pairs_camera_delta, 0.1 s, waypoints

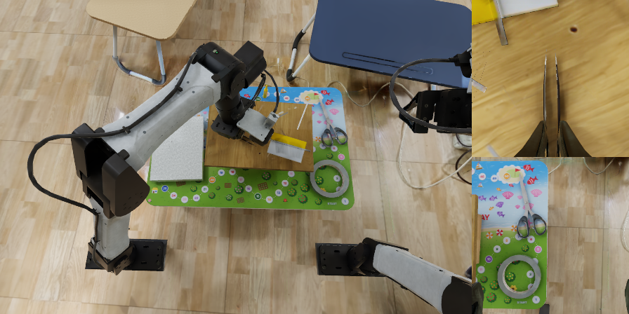R 365 -82 451, -1 -16 99, 100 -1 1, 98. L 11 -62 631, 20 40 89, -49 83 -26, 10. Camera 715, -1 -31 -95

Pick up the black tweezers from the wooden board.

R: position x=+0 y=+0 z=+0 | L: position x=-3 y=+1 z=+7 rotation rx=+0.1 ry=-0.6 rz=+0.6 grip=-1
